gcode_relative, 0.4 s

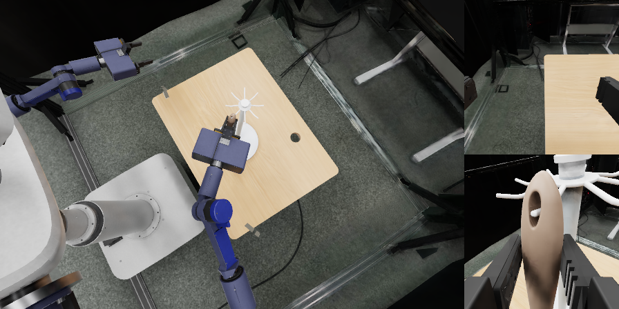R 495 -15 386, 71 66 -25, 65 -75 -13, 22. L 378 437 281, 94 2 -34, 2 -100 -3, 82. Camera 369 -225 1027, 11 18 -98, 85 -53 0

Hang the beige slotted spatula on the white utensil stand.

T1 G91 G1 X4.6 Y1.7 Z-2.3 A1.4 B-4.2 C0.1 S0.0
